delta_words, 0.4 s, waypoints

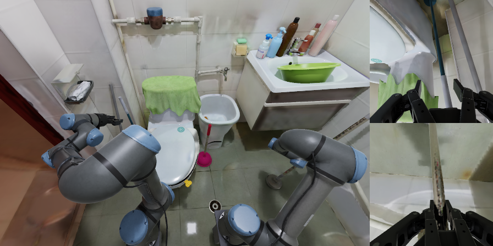R 893 999 556, 54 83 11, -19 0 98, 23. L -428 715 673, 32 67 67, -90 0 43, 62. Camera 1369, 0 74 67, 100 0 0

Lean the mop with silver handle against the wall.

R left 2 up 4 tipnear 1 cw 2 tipright 1 close 23 L tipaway 0 open 1
